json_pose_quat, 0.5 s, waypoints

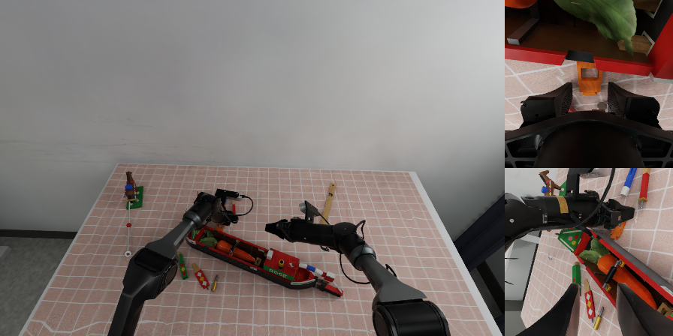R 400 -81 182, 36 81 -47, 25 -57 -78, 26. L 539 100 15, 34 -9 -94, 23 97 -1, 45. Camera -43 -37 890, 70 2 -71, 3 -100 0
{"right": {"position": [0.400, -0.081, 0.182], "rotation": [0.464, -0.856, -0.024, -0.226], "gripper": 0.026}, "left": {"position": [0.539, 0.100, 0.015], "rotation": [0.177, 0.112, 0.977, -0.025], "gripper": 0.045}}

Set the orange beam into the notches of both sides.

{"left": {"position": [0.539, 0.100, 0.014], "rotation": [0.177, 0.113, 0.977, -0.024], "gripper": 0.000}}
